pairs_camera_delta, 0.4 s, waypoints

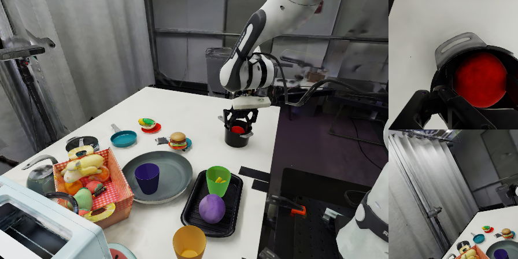R 188 4 945, 0 86 51, -99 5 -9, 68. Camera 563, 0 -85 -52

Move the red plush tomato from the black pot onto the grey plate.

position x=-3 y=+11 z=+22 rotation rx=+1.0 ry=-1.0 rz=-0.2 grip=-44
